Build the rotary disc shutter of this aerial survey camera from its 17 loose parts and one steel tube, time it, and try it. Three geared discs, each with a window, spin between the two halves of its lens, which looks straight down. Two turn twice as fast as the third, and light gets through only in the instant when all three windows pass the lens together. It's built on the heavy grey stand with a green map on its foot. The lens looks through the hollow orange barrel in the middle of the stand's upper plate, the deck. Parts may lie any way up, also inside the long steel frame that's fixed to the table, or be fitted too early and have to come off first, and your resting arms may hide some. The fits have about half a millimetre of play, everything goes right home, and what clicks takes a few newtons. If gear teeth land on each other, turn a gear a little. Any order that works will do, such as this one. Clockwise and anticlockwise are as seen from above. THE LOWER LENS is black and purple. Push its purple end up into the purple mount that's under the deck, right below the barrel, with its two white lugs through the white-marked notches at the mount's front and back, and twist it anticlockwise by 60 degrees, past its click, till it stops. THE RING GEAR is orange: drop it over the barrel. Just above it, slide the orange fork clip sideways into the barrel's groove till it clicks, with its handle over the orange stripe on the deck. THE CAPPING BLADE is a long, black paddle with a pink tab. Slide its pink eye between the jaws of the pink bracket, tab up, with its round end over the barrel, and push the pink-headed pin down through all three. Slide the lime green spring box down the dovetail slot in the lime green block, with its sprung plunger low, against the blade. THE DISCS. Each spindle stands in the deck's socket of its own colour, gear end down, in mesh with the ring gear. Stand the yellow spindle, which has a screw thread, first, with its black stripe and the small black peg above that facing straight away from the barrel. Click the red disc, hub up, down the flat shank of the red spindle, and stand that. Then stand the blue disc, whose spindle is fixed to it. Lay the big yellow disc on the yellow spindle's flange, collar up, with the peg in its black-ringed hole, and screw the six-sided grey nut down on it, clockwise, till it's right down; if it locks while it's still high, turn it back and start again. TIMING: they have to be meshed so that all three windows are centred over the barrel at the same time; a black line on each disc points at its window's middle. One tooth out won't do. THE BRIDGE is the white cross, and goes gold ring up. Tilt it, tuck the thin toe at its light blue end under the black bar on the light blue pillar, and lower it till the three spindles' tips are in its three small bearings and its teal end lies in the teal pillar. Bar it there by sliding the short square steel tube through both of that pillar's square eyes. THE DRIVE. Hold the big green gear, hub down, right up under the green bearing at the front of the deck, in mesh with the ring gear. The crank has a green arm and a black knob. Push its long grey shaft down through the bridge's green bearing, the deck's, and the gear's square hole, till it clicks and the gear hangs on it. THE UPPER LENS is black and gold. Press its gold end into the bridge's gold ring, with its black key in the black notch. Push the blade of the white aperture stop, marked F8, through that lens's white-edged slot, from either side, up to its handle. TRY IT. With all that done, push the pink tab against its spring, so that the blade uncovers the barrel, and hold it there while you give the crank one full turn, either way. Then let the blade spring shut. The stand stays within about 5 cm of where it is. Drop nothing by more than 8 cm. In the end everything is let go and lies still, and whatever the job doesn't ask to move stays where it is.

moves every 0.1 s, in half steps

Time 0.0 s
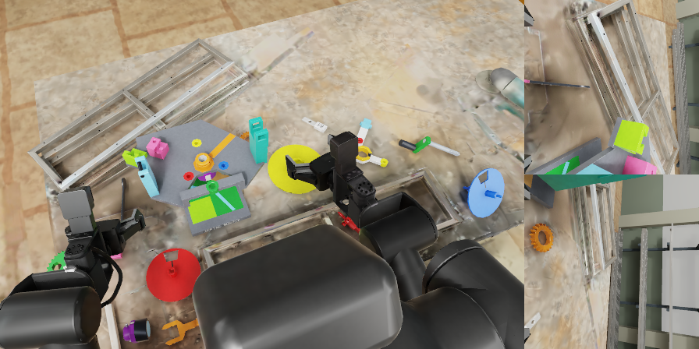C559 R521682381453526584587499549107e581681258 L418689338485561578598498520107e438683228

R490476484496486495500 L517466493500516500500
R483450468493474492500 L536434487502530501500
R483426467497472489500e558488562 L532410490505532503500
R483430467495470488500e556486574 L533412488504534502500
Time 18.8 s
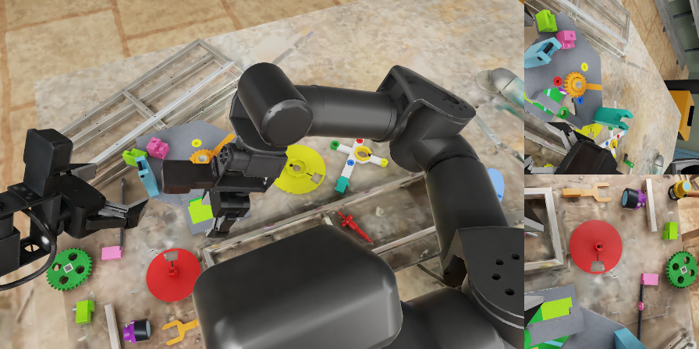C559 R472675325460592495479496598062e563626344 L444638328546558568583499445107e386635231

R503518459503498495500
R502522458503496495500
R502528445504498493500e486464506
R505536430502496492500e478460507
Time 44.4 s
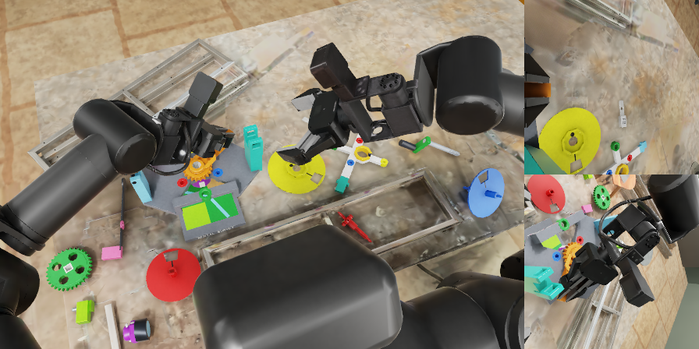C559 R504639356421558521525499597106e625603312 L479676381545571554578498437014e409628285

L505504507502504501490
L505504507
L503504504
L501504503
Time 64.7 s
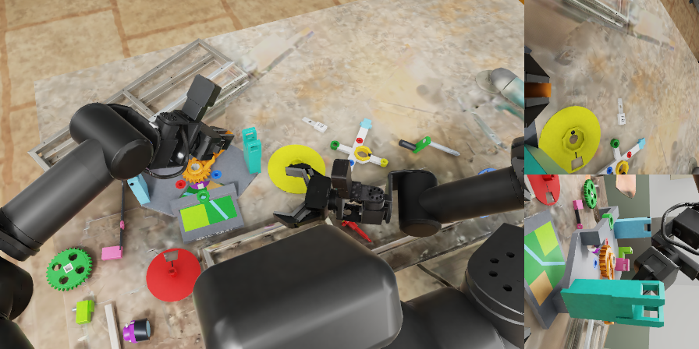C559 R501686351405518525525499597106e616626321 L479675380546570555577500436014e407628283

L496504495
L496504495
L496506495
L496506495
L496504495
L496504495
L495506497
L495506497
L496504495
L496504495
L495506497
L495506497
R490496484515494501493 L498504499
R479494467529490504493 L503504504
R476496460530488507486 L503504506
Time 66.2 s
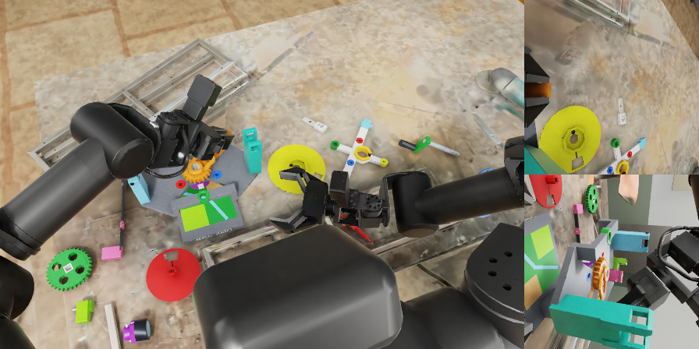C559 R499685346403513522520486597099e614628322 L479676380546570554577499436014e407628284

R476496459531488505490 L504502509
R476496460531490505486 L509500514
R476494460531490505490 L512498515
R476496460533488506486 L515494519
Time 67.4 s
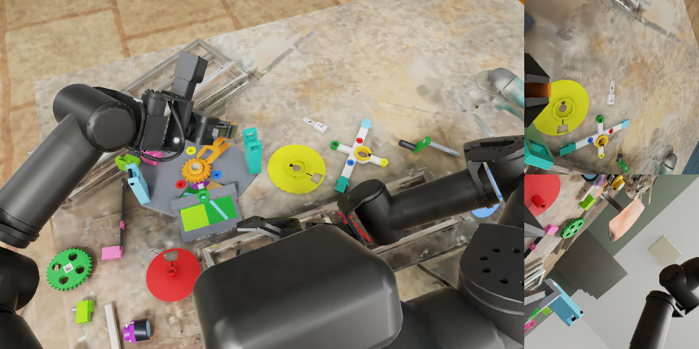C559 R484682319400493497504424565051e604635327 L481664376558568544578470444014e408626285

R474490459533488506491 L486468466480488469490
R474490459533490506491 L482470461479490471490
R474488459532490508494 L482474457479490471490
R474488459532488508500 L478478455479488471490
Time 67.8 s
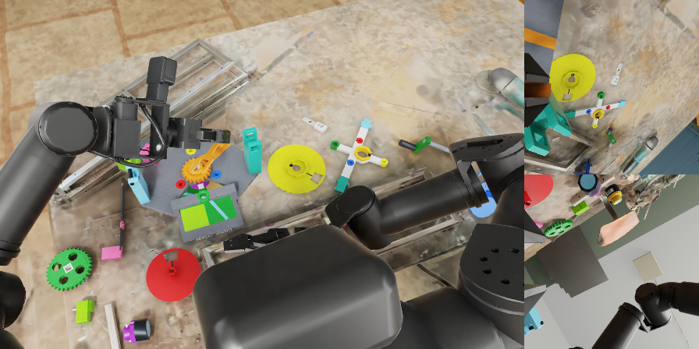C559 R479681310401491487502411545041e601637329 L478659367569561538572445457014e403630278

R474490459533488506500 L479484449479490471490
R474490459533488506500 L478490446481490472490
R474490459533488506500e487512502 L478492443479488471490
R484492478519494503500e495510497 L477498441479488471490
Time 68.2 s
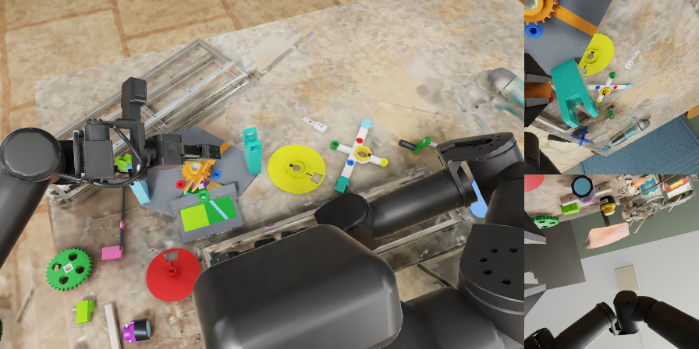C559 R474680302403491476503403523040e598638330 L474657354579551534560425473014e396634267

R496494495 L477506441479488471490e474532433
L479512437478490473490e479530428
L479516437478490473490
L486512461489492483490
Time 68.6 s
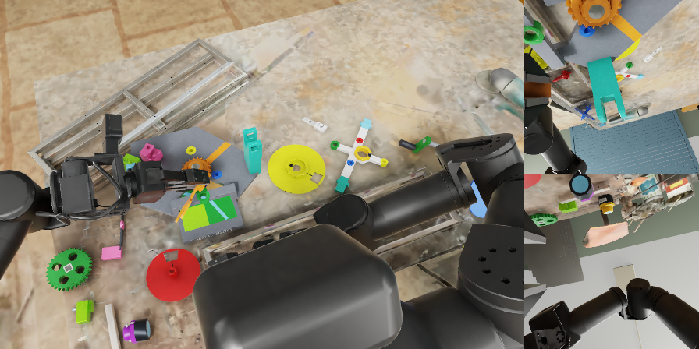C559 R474680301403491476503403523040e598639330 L470659341586540532546412489014e392639253

L489516460488492485490
L488518449484492478490
L486522457486494484490
L490526459486494484490
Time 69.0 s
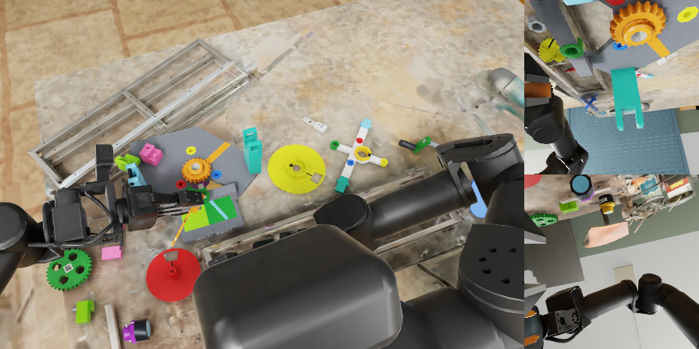C559 R474680301403491476503403523040e598639330 L468663332589532532534406500014e389639243

L490526450484492478490
L491532452485492481490
L494534454486492484490
L495538453485492481490
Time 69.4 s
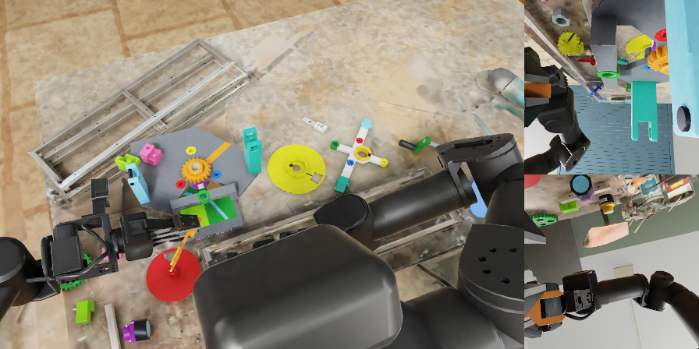C559 R474680301403491476503403523040e598639330 L467669322592522533520403511014e388639233

L494542452484492483490
L497528471491496491490
L499522479495496493490
L499522479496496491490
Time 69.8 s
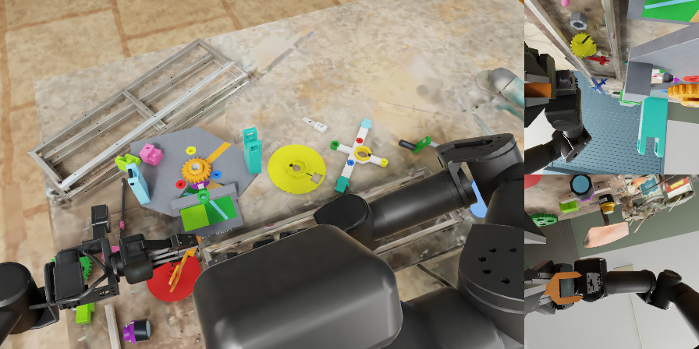C559 R474680301403491476503403523040e598639330 L466675315592516535511402518014e388639227

L500526478492496494490
L500522482494496495490
L500516487497498494490
L500514491497498496490
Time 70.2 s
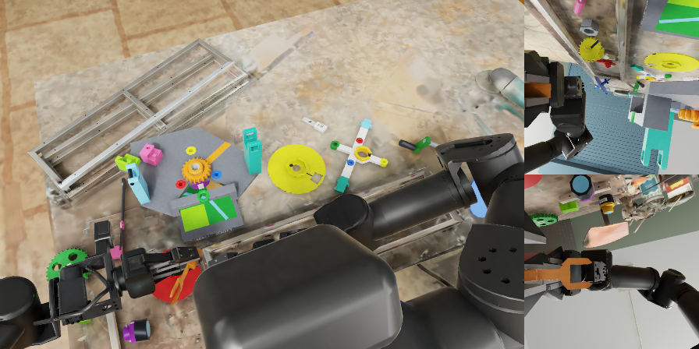C559 R474680301403491476503403523040e598639330 L467679311593514535506403522014e388639225

L498512495497498496490
L499512493497498496490
L497512492496498498490
L497512492496498498490
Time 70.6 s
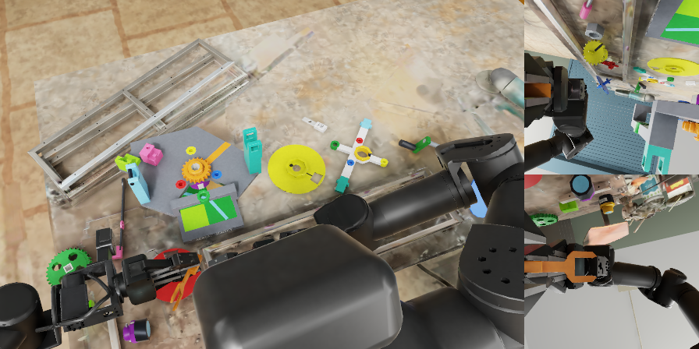C559 R474680301403491476503403523040e598639330 L467681309593512535503403525014e388639224

L497506496
L497504501
L497502505
L497502505
L498502504
hold
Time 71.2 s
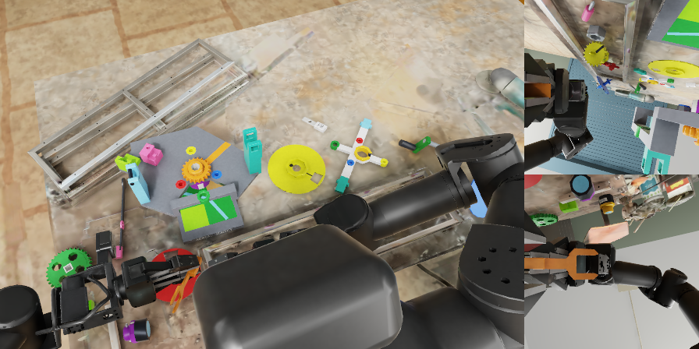C559 R474680301403491476503403523040e598639330 L467681308593512536503403525014e388639223

hold
hold
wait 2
R485498494499500502488
R469496491496500503488
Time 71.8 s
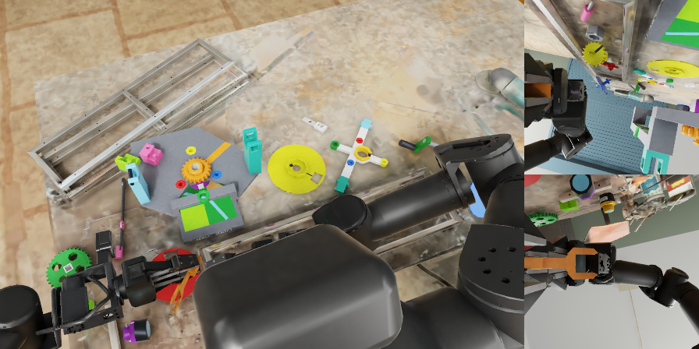C559 R472679301403490477504403524033e597639330 L467681308593512536503403525014e388639223

R478498491497500501492
R483500493
R479498493
R483496493
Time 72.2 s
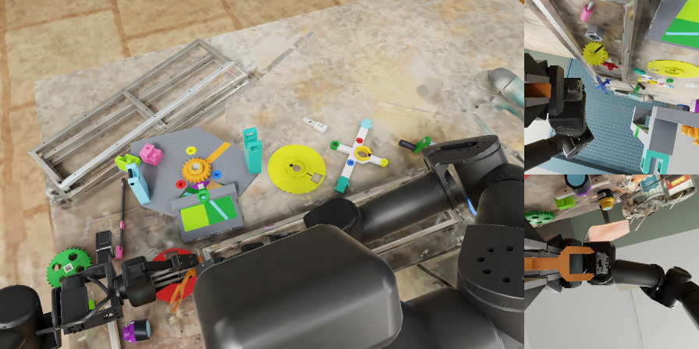C559 R468679300403490477504403524029e593641331 L467681308593512536503403525014e388639223

R487498495
R486500497
R484498496
R486500497
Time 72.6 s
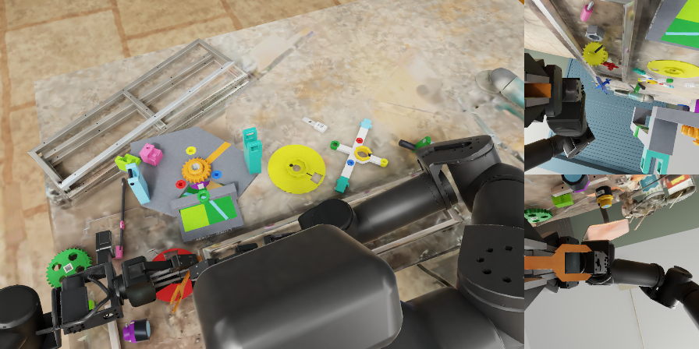C559 R465679299403490477504403524029e591642332 L467681308593512536503403525014e388639223

R486500497
R484500496
R488500496
R495500497
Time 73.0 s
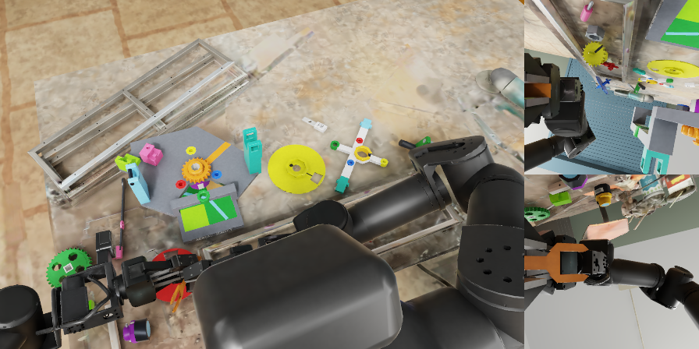C559 R463678298403490477504403524029e589643332 L467681308593512536503403525014e388639223

hold
hold
hold
R500500500500498500471
R499500502500500500471
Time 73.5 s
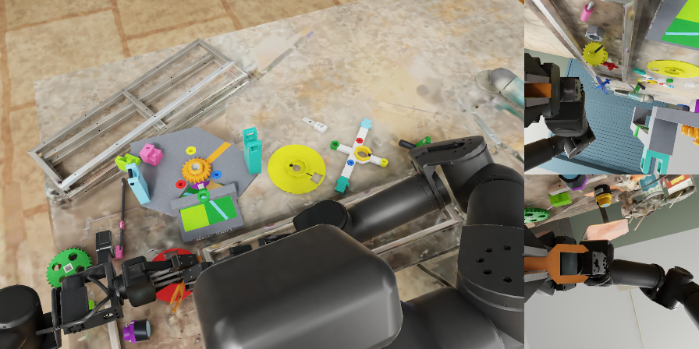C559 R463679298403490477504403524015e589643332 L467681308593512536503403525014e388639223

R499500502502500501483
R499500502502500501487
R500500500500500500487
R500498500500500500487
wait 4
L500500500500500500516
L500500500500500500516
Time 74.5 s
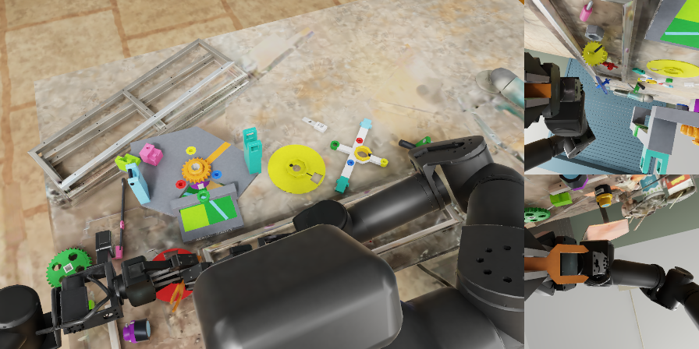C559 R462679298403490477504403524014e589643332 L466681309592512536503403525020e388639223

L500500500500500500513
hold
hold
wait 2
L481498493
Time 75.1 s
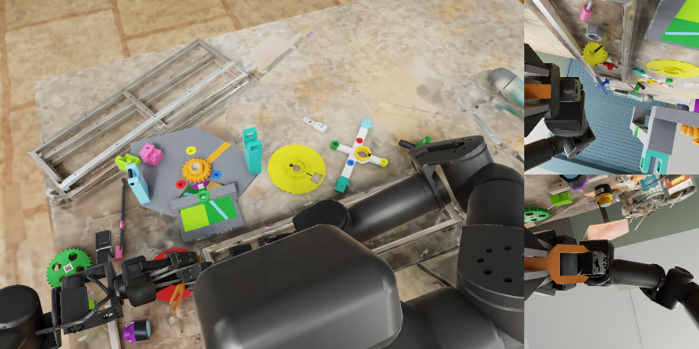C559 R462679298403490477504403524014e589643332 L466681309592512536503403525028e388639223

L463494485
L454496485
L463498490
L471498492
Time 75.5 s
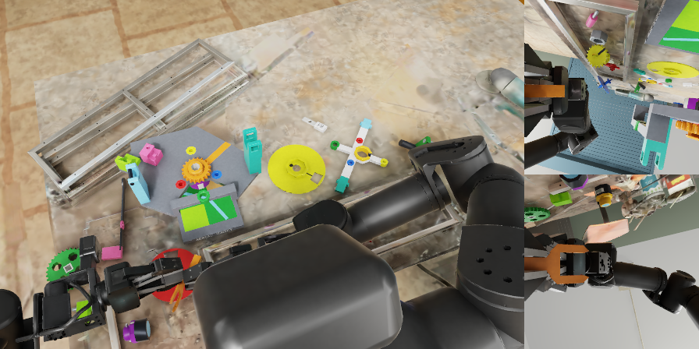C559 R462679298403490477504403524014e589643332 L459680305593512536502403525028e387635221

L482498495
L483498498
L482498495
L481498497
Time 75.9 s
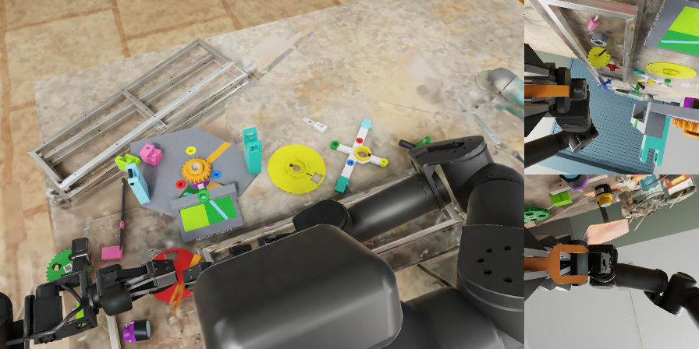C559 R462679298403490477504403524014e589643332 L456680304593512536502403525028e386634220

L484498496
L484498496
L482498495
L486498497
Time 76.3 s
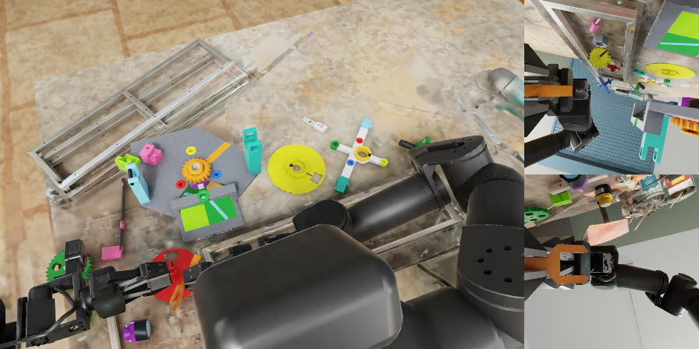C559 R462679298403490477504403524014e589643332 L454680303593512536502403525028e386632220

L493500501
hold
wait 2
R519486516495500488490 L495488506508500511509
R537470533491502475490 L491478513517502520509
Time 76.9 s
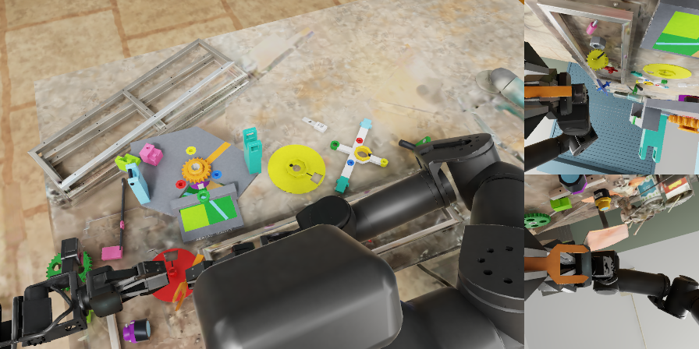C559 R465678300403496477497404527014e592640332 L452679304592515536507403522033e386631219

R533466535495504479490 L494476512518502518506
R525464538494502481490 L494476511517502520510
R524464549489502474490 L494474512519504524509
R517466545496504482490 L494476512515502519506
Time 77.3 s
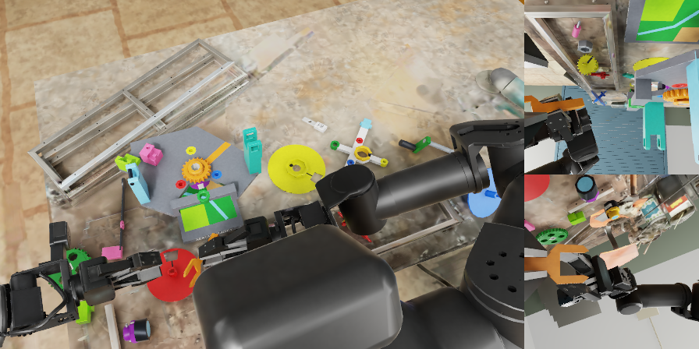C559 R470671309403512479481408534014e601630331 L451674306590524537522403509045e385625217

R507466547496502482490 L496476512513502518510
R503470556491502473490 L495474513518504523509
R502470553497504480490 L494476512518502518506
R495474554496502482490 L494476511516502517510
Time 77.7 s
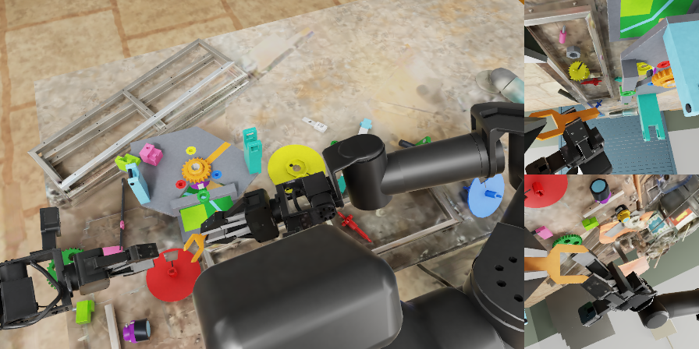C559 R471666318406527479467414539014e604623332 L449670309586532539536407498055e384621216

R490478562492502476490 L494476511516504522509
R487474561495504479490e488486510 L495476513515502519506
R485478560495504479490e482490513 L495476513516502517510
R479482566491504478490 L494476512518504521509
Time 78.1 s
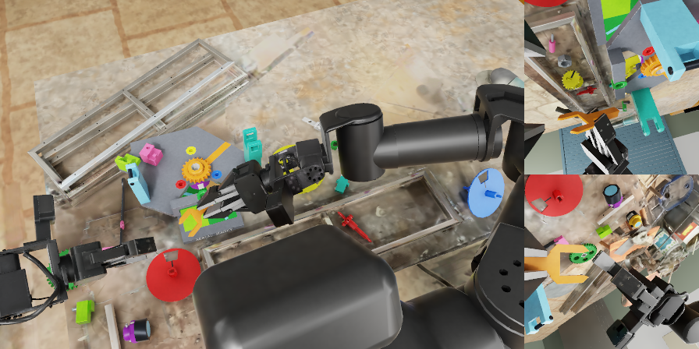C559 R469663329412541478453424546014e601619334 L448665311582540541548413487067e384618215

R479484566495504479490 L494474512517502520506
R478486565495502479490 L494474511515502519510
R476490569492502476490 L494476511518504523509
R478488565493504478490 L495476513517502520506
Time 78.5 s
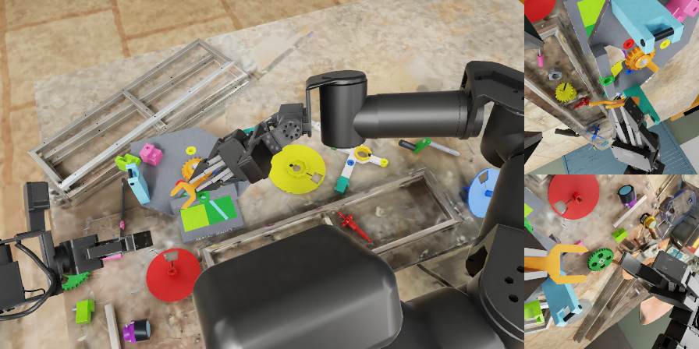C559 R465661342420554476442436550014e592616339 L447661313576547544560424477078e384614214

R478492565494504477490 L495474513517502520510
R478500569493504474490 L493474514518504523509
R480498560495504479490e449500516 L494476511515502519506
R485504560494504477490e446502513 L496474512517502520510
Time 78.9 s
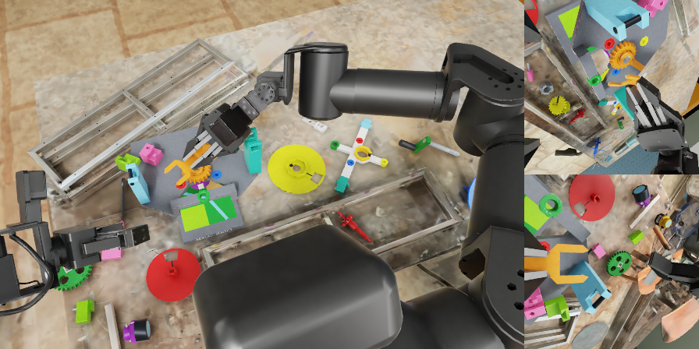C559 R461661354430567474432451554014e581613343 L445656316570552549570436468088e384612213

R486512567488504471490 L493470514521504524509
R488508550492504480490 L496476512516504517506
R497512550493504478490 L495476513515502519510
R509526556489504469490 L492470516520502526509
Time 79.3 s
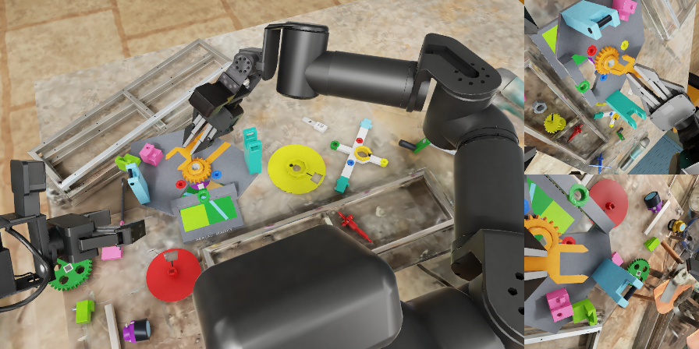C559 R461665365444577469425468558014e570612345 L444651319562556554578453459100e384610212

R520538558488506467490 L493462517524504528508
R533544549489506465490 L493464517524504528500
R525530531493504478490 L497476510516504517500
R525524517496504487490 L499482506511502513500
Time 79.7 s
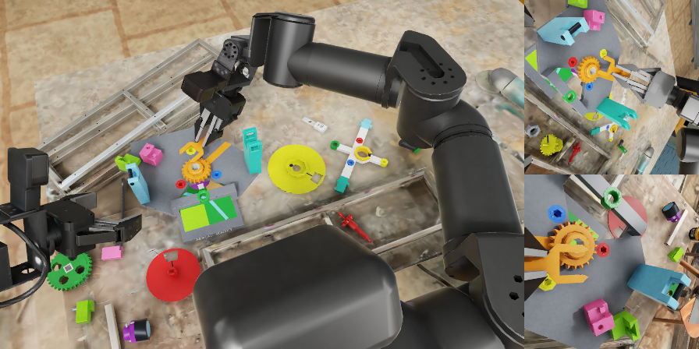C559 R466671372458584465422487562014e560613345 L442646322554558561583472452106e384609212

R535528511495502484490 L496484507511502514500
R536530509495502484490 L498484508510502512500
R528526508496502487490 L499488506509502509500
R524522506497502489490 L501490503507502508500
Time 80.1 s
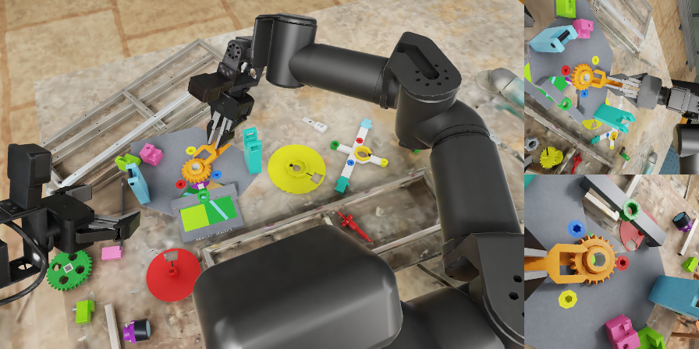C559 R472676374466586463422497563014e559613345 L441643323550558564585482450106e384609212

R520518506497502492490e501514498 L501490503505502507500
R512512504 L497490505507502508500
R502504501 L499488506508502511500
L500486504510502512500
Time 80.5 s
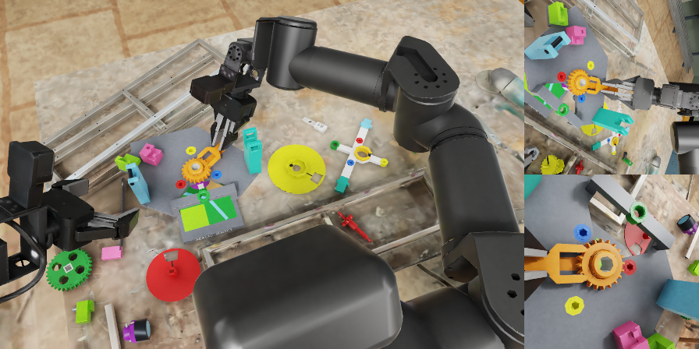C559 R474678374468587462422499563014e559615345 L441641324547558566585490448106e384609212

L499486506510502512500
L499486506508502511500
L500490504507500508500
L502494501
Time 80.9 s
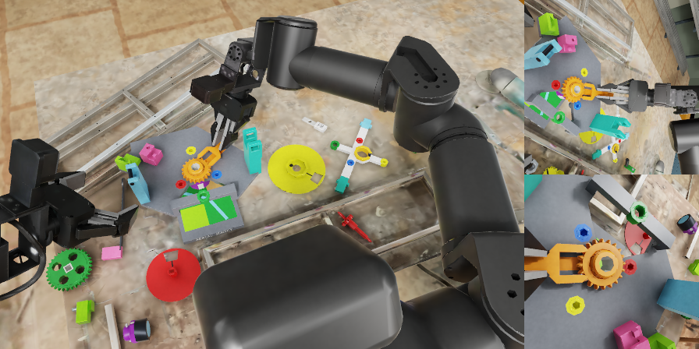C559 R474678374468587462423500563014e559615345 L440639325543558569585499448106e384609212

hold
hold
hold
R499500497497502501490
R496500495495502502490
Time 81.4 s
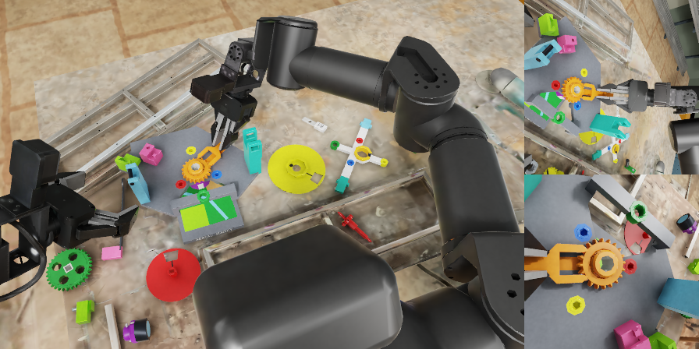C559 R474678374468587461423500564014e559615345 L440639325543558569585499448106e384608212

R495500493
R491500491
R489498487
R488498485
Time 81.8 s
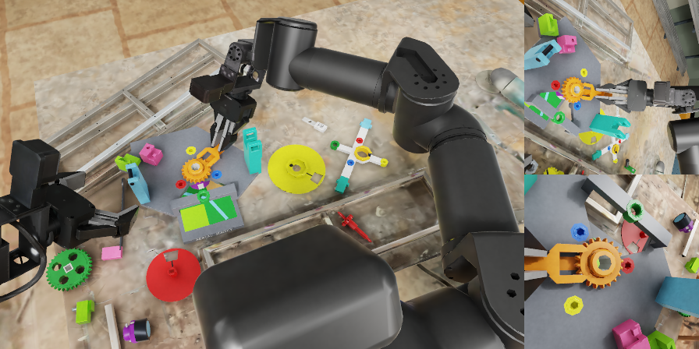C559 R473678373467586461424501565014e559615345 L440639325543558569585499448106e384608212

R490498488
R493498492
R493498492
R493496492
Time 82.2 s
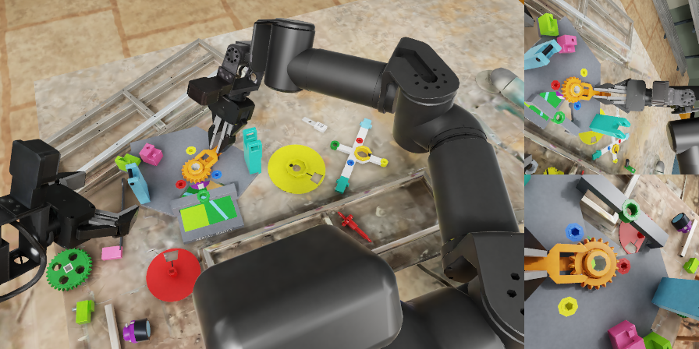C559 R472678372468586461424501565014e559615345 L440639325543558569585499448106e384608212

R494498495
R494502495
R493502492
R493500492
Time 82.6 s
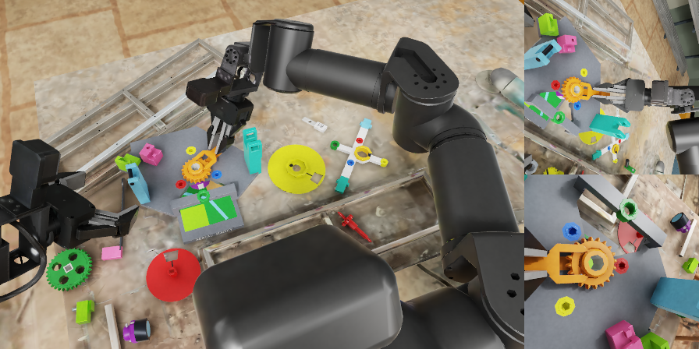C559 R472678372467586461424501564014e559615345 L440639325543558569585499448106e384608212

R494498490
R492498489
R493498492
R495500493
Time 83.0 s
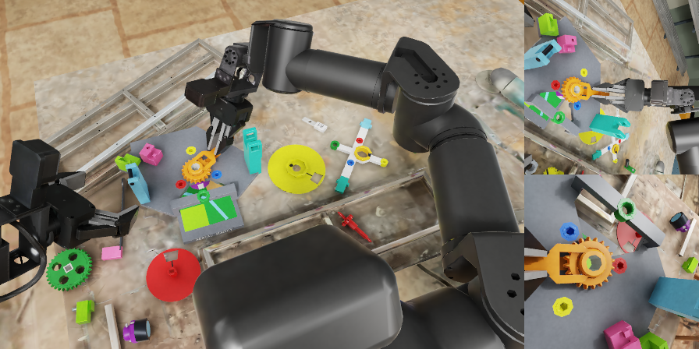C559 R471678371467586461424501565014e559615345 L440639325543558569585499448106e384608212

R495500493
R495498493
R495498493
R495500493
R494500495
R496500495
R496500495
R494500495
R494500495
R496500495
R497500494
R498498499
R503498504
R502498501
R500496500
